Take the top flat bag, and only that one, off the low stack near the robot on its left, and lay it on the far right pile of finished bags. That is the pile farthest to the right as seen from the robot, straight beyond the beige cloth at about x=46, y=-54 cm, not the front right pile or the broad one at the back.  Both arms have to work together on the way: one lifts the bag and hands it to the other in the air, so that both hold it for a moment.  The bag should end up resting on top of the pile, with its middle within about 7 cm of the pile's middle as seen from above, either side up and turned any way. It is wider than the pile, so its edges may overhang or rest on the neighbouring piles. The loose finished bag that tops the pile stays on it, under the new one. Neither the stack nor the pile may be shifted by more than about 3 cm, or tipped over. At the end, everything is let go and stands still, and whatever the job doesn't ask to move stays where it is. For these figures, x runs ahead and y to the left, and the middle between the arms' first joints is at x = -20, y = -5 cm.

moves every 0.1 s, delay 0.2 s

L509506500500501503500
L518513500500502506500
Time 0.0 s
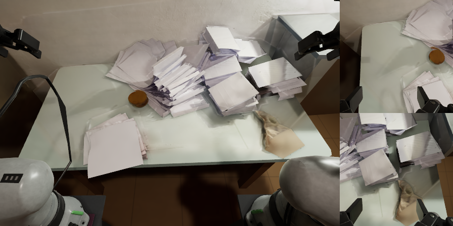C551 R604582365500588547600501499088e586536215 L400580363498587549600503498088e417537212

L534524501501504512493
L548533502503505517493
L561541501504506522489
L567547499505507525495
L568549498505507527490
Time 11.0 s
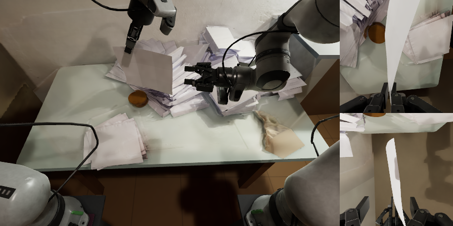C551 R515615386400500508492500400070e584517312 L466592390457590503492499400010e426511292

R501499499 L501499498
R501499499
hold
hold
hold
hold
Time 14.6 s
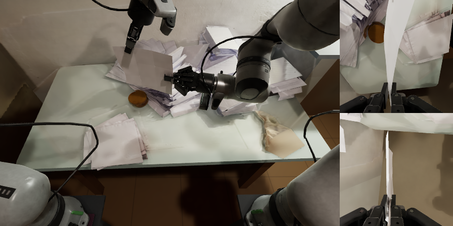C551 R498616384402499521479512403010e580515307 L467592389457590503492499400010e426511292

R501501500500500500490
hold
hold
hold
hold
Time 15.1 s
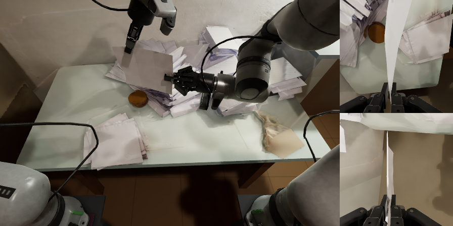C551 R498616384402499522478512403010e580515307 L467592389457590503492499400010e426511292

hold
hold
hold
hold
hold
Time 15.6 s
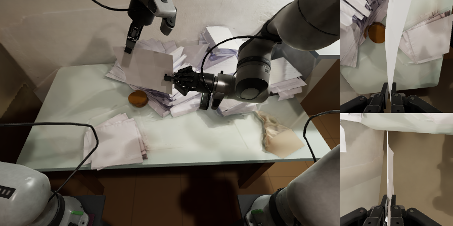C551 R498616384402499522478512403010e580515307 L467592389457590503492500400010e426511292

L500500500500500499535
L500500500500500499535
L500500500500500500534
L500500499500500500524
L500500499500500500515
L500500499500500500505
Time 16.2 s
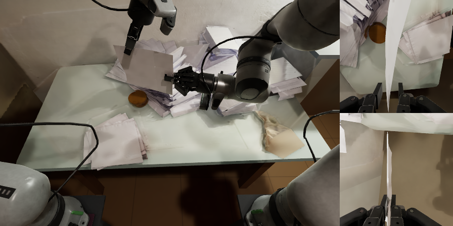C551 R498616384402499522478512403010e579515307 L467592390457590503492500400035e426511292

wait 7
R510497498 L501495500
R520495495 L502490500
R540490492501501499490 L502479499500500500505
R557484490502502498490 L502470498500500500505
R571477494508507493490 L495462495499500500508
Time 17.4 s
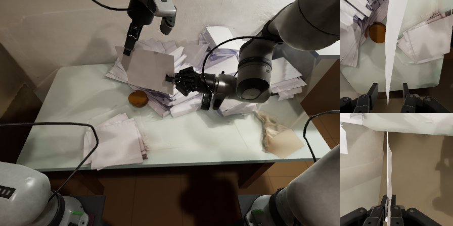C551 R500617384402499521479512403010e581515306 L467591390457590504492501400045e426511291

R578470497513512488490 L489458492
R573468501518516483490 L478465489497500500505
R566469501521518480490 L468473487497500499500
R560470501522519478490 L461483485496500499500
R558473501522519477490 L456491482496500499500
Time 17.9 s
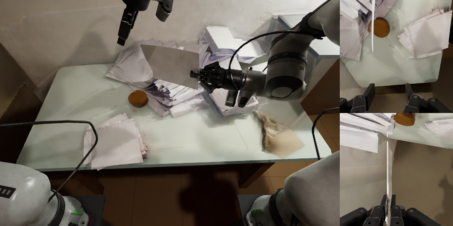C551 R525612387406508533470527409010e589511293 L463580388457590506492503400054e425510286

R559474503523520477490 L457496481497501500500
R559474506523521478490 L460498481
R560475507523521478490 L468499484
R559477507523521477490 L474500487
R563479509523521477490 L481501490
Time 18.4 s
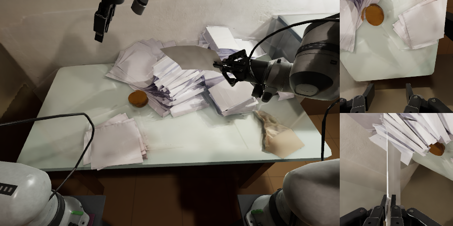C551 R545604391420520557464560429010e594509267 L448576384457590504494501400055e422509276

R567480511523521477490 L486501493
R576486515522521477490 L492501496
R583491518521520477490 L497501498
R588499522519518479490
R590504524517517481490
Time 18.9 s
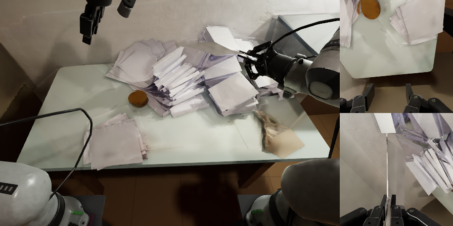C551 R569597396443518580470586459010e593512254 L442576381456590504493502400055e421509270

R591510529516515484490
R591515533514514485490
R592519536513513486490
R592522538512512486490
R591524538511511487490
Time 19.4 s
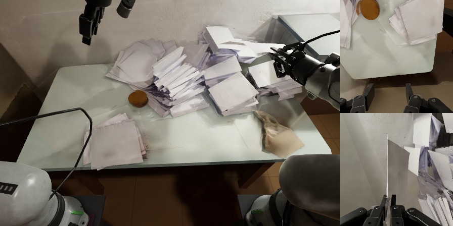C551 R599598402463509592484597484010e592510262 L442576380457590504492501400055e421509269

R589527538510511487490
R569539531507508490490
R550550525505506492490
R530558514502503495490
R518561506500502496490
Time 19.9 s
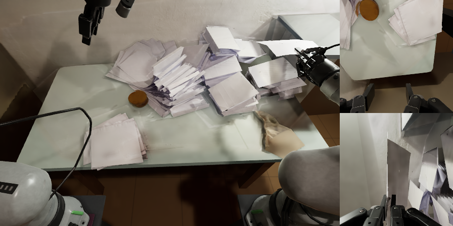C551 R628605412476501597496600498010e600510288 L442576381457590504492500400055e421509269

R514558496496501497490
R514553489493501497490
R514548486489501496490
R512545485486501496490
R509542490483500495490
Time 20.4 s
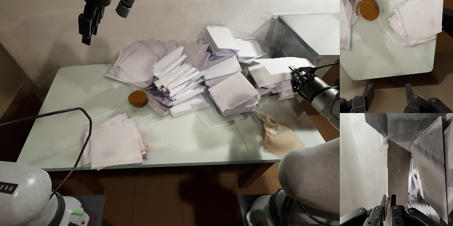C551 R633627411478507597500600493010e606517307 L442576381457590504492500400055e421509269

R507540494481500494490
R504533500482499495490
R501529503483499496490
R499521505487498498490
R499516504490499499490
